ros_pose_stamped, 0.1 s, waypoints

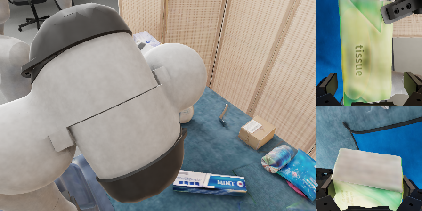R 423 25 147, -17 61 -78, -27 -79 -55, 77. L 367 109 157, -30 -87 -40, -13 -38 92, 85. Camera 140 -627 698, 37 66 -65, 87 -49 0
right_pose: {position: {x: 0.4230, y: 0.0249, z: 0.1469}, orientation: {x: -0.937, y: 0.104, z: 0.126, w: 0.309}}
right_gripper: {position: 0.0771}
left_pose: {position: {x: 0.3673, y: 0.1085, z: 0.1567}, orientation: {x: 0.825, y: -0.139, z: -0.093, w: 0.540}}
left_gripper: {position: 0.0846}

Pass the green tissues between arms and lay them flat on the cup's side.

right_pose: {position: {x: 0.4225, y: 0.0249, z: 0.1467}, orientation: {x: -0.939, y: 0.098, z: 0.126, w: 0.305}}
right_gripper: {position: 0.0368}
left_pose: {position: {x: 0.3665, y: 0.0906, z: 0.1453}, orientation: {x: 0.817, y: -0.148, z: -0.088, w: 0.550}}
